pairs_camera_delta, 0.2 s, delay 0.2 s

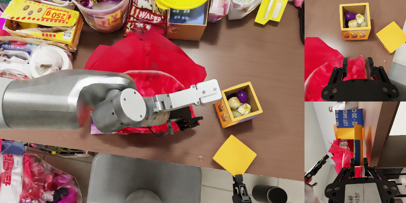R 236 215 818, -10 -97 23, -2 23 97, 16. L 100 20 713, 63 0 78, 26 94 -21, 39. Camera 865, 2 -23 -97

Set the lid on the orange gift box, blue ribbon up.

R: position x=+2 y=-4 z=-16 rotation rx=-0.1 ry=-0.1 rz=+0.0 grip=-16 | L: position x=+0 y=+0 z=+0 grip=-1
